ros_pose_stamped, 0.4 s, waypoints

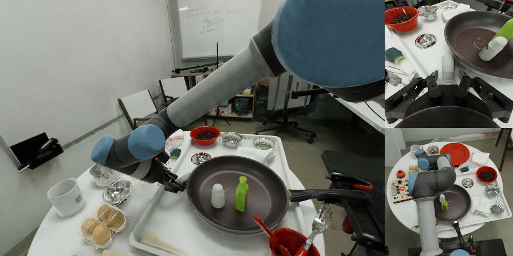R 678 -12 34, -42 -49 -76, -76 65 0, 58. Camera 443 386 473, 33 -83 -44, -94 -33 -8
pose: {position: {x: 0.6776, y: -0.0115, z: 0.0338}, orientation: {x: 0.394, y: -0.852, z: 0.143, w: 0.314}}
gripper: {position: 0.0580}

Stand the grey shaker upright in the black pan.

pose: {position: {x: 0.6754, y: -0.0168, z: 0.0329}, orientation: {x: 0.393, y: -0.853, z: 0.144, w: 0.312}}
gripper: {position: 0.0581}
